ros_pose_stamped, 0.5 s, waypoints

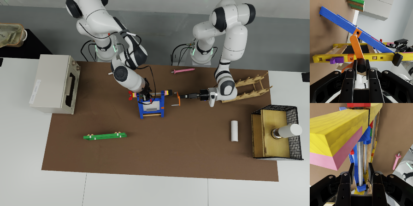R 489 -3 279, -4 34 -94, -100 -10 0, 31. L 464 204 156, 11 -99 -1, 26 2 97, 20. Camera 875 42 1449, -27 -1 -96, -4 100 0
right_pose: {position: {x: 0.4890, y: -0.0031, z: 0.2795}, orientation: {x: -0.730, y: 0.661, z: 0.131, w: 0.116}}
right_gripper: {position: 0.0312}
left_pose: {position: {x: 0.4636, y: 0.2038, z: 0.1559}, orientation: {x: 0.699, y: 0.133, z: -0.053, w: 0.700}}
left_gripper: {position: 0.0197}

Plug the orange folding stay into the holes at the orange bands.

right_pose: {position: {x: 0.4896, y: -0.0044, z: 0.2802}, orientation: {x: -0.731, y: 0.660, z: 0.130, w: 0.115}}
right_gripper: {position: 0.0003}
left_pose: {position: {x: 0.4642, y: 0.2037, z: 0.1553}, orientation: {x: 0.699, y: 0.135, z: -0.052, w: 0.700}}
left_gripper: {position: 0.0001}
